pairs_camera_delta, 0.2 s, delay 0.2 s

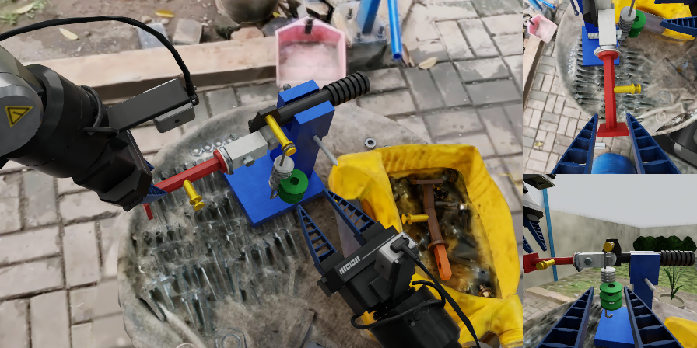R 71 41 775, -59 -77 25, 79 -50 34, 39. L -133 8 720, 37 26 89, 48 77 -42, 35. Camera 849, 7 -50 -87

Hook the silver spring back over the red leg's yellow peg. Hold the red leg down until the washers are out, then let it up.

R: position x=-7 y=-8 z=+3 rotation rx=-0.1 ry=+0.0 rz=+0.0 grip=+1 | L: position x=+2 y=+2 z=+11 rotation rx=-0.2 ry=-1.3 rz=+0.8 grip=+1
